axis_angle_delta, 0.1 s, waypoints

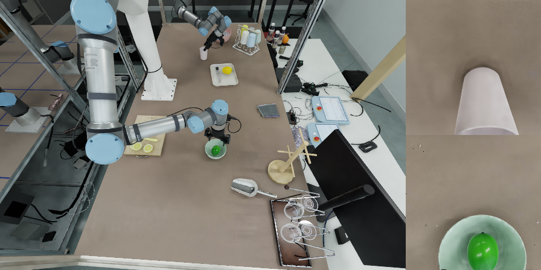R 480 -592 119, 0 0 -100, 93 -36 0, 88. L 352 458 110, -65 2 -76, -2 -100 -1, 88. Camera 448 -1142 1009, -5 56 -83, 100 5 -3

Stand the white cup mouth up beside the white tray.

right position: 0.1 -0.1 0.1; rotation: -0.26 -0.18 -0.95 0.4
left position: 0.4 0.0 1.9; rotation: 0.00 -1.00 0.07 13.4; gripper: 8.7
